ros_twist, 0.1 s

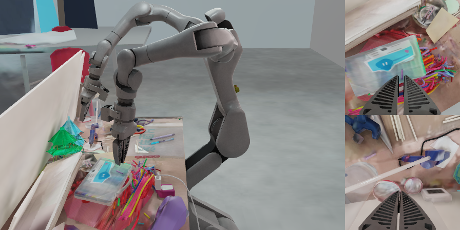R 471 -293 96, 33 -11 -94, 28 96 -1, 2. L 282 342 154, 12 -9 -99, -61 -80 0, 13. Base. Camera 272 1746 845, -13 -93 -34, -99 13 0

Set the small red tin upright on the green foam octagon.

right_twist: {linear: {x: -0.057, y: 0.050, z: 0.141}, angular: {x: 0.00, y: 0.00, z: 0.00}}
right_gripper: {position: 0.000}
left_twist: {linear: {x: 0.000, y: 0.000, z: 0.000}, angular: {x: 0.00, y: 0.00, z: 0.00}}
left_gripper: {position: 0.013}
cmd_vel: {linear: {x: 0.000, y: 0.000}, angular: {z: 0.00}}
